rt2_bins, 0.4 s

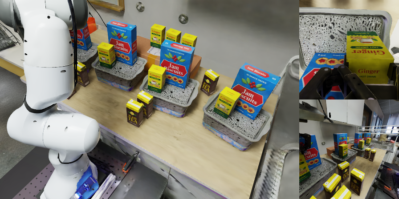R 456 520 211, 14 3 -99, -18 98 1, 59. Camera -161 -398 790, 59 34 -73, 52 -85 2

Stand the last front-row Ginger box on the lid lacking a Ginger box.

0 127 128 118 128 127 127 200
